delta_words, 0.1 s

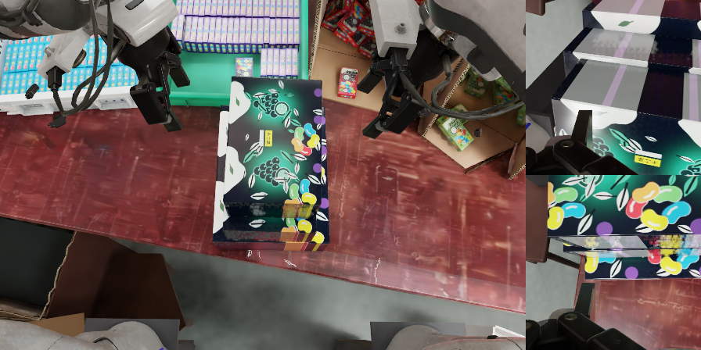R 156 569 308, -41 89 -21, 4 24 97, 89. L -128 566 315, 25 94 -24, 3 24 97, 89. Camera 948, 0 94 34, 100 0 0

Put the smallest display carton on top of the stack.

R right 1 near 2 tipaway 0 L up 1 near 1 tipaway 0
